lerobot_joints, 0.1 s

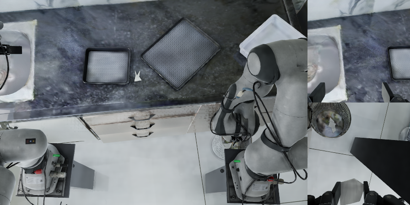R joints 9 39 9 -168 20 192 67, 155 -421 -99, -28 -6 -96, -90 -33 28, 39. L joints 7 -64 5 -163 -2 128 12, 349 518 406, 49 -1 -87, -2 -100 0, 89. Camera -148 -22 1326, 32 0 -95, 3 -100 1
{"right_j1.pos": 8.7, "right_j2.pos": 39.4, "right_j3.pos": 9.3, "right_j4.pos": -168.3, "right_j5.pos": 20.2, "right_j6.pos": 191.7, "right_j7.pos": 67.1, "right_grip.pos": 44, "left_j1.pos": 7.2, "left_j2.pos": -64.1, "left_j3.pos": 4.7, "left_j4.pos": -163.4, "left_j5.pos": -1.7, "left_j6.pos": 127.7, "left_j7.pos": 11.5, "left_grip.pos": 99}

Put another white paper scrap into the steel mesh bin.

{"right_j1.pos": -1.2, "right_j2.pos": 52.7, "right_j3.pos": 7.5, "right_j4.pos": -162.1, "right_j5.pos": 15.1, "right_j6.pos": 199.6, "right_j7.pos": 63.8, "right_grip.pos": 0, "left_j1.pos": 7.2, "left_j2.pos": -64.1, "left_j3.pos": 4.7, "left_j4.pos": -163.4, "left_j5.pos": -1.7, "left_j6.pos": 127.7, "left_j7.pos": 11.5, "left_grip.pos": 100}
